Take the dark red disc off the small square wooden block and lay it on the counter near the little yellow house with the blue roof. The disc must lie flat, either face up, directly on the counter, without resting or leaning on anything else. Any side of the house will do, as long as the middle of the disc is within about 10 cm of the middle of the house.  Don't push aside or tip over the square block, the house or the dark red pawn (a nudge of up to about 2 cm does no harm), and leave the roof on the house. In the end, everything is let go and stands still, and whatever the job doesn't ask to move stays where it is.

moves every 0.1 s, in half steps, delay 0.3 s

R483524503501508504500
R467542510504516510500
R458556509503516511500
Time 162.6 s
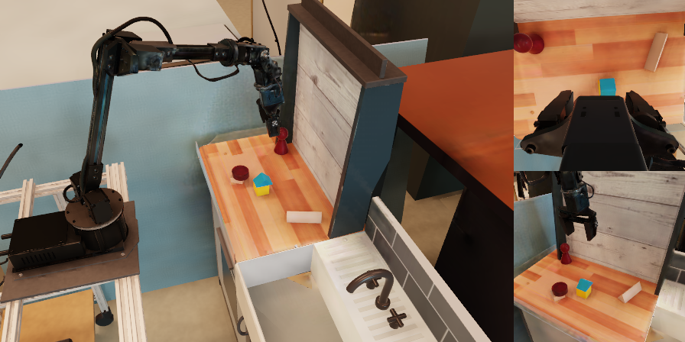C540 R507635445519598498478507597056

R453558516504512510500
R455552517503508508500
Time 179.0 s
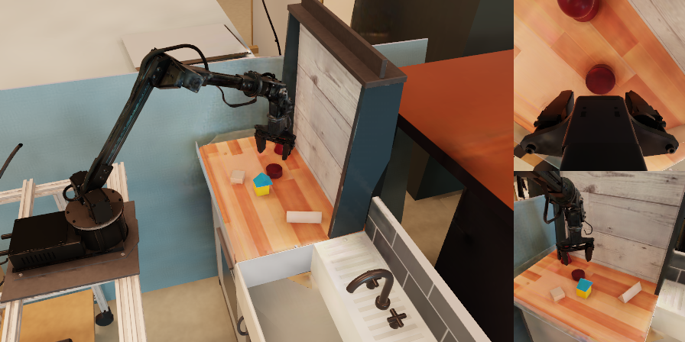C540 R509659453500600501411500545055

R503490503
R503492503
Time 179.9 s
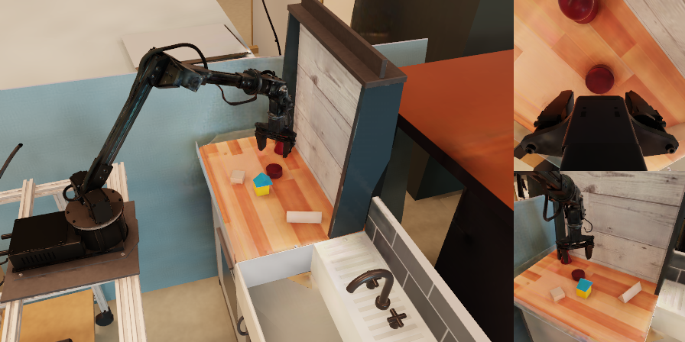C540 R509658453500600501411500545055

hold
hold
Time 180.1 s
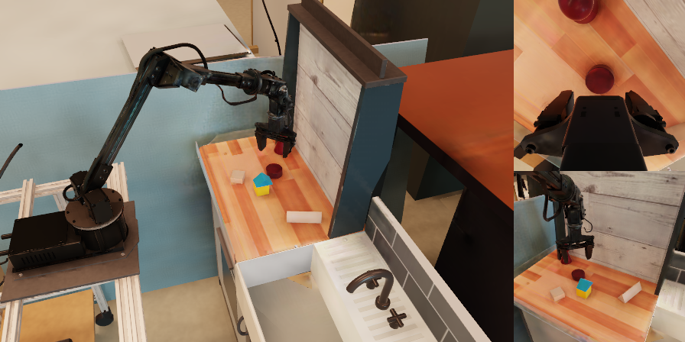C540 R509658453500600501411500545055

hold
hold
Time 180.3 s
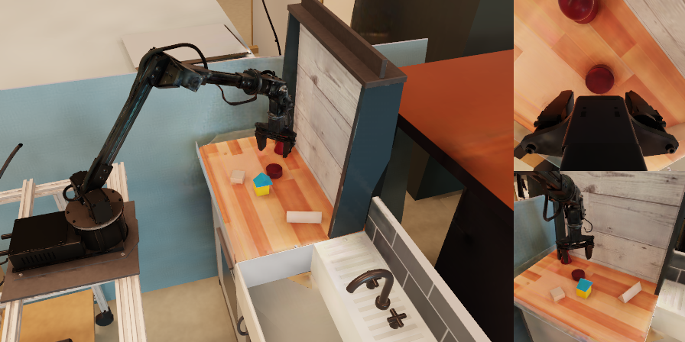C540 R509658453500600501411500545055

hold
hold
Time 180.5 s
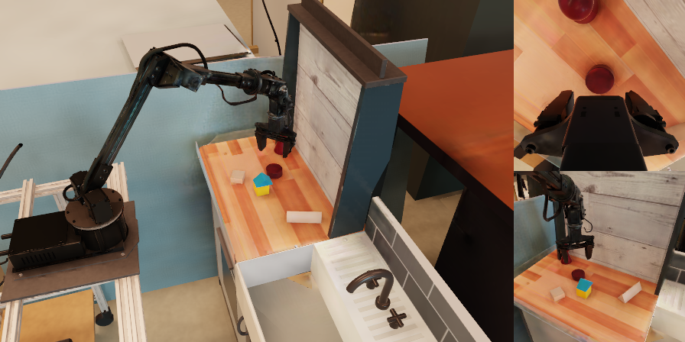C540 R509658453500600501411500545055

done
